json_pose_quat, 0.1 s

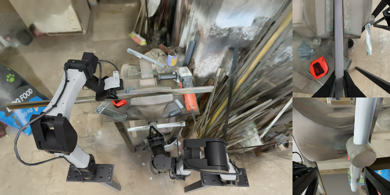R 180 25 80, 95 30 -7, -7 -1 -100, 66. L 302 198 200, 6 -54 -84, -99 -13 2, 10. Camera -120 39 892, 52 2 -86, 3 -100 -1
{"right": {"position": [0.180, 0.025, 0.080], "rotation": [0.553, -0.586, 0.436, -0.401], "gripper": 0.066}, "left": {"position": [0.302, 0.198, 0.200], "rotation": [0.193, 0.722, -0.631, 0.209], "gripper": 0.010}}

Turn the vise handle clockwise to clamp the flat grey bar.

{"right": {"position": [0.173, 0.012, 0.051], "rotation": [0.507, -0.640, 0.388, -0.427]}, "left": {"gripper": 0.000}}
